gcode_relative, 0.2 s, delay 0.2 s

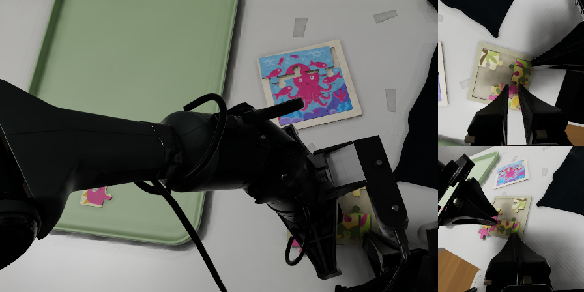R 155 -68 15, 66 46 -59, 30 -88 -36, 0. L 186 -16 27, 5 -28 -96, -96 -28 3, 15. Camera 1 0 709, 36 15 -92, 6 -99 -14

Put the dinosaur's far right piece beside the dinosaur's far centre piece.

T1 G91 G1 X-0.6 Y0.6 Z0.0
T2 G91 G1 X19.1 Y-23.7 Z-4.5 A4.3 B2.9 C17.1 S14.3
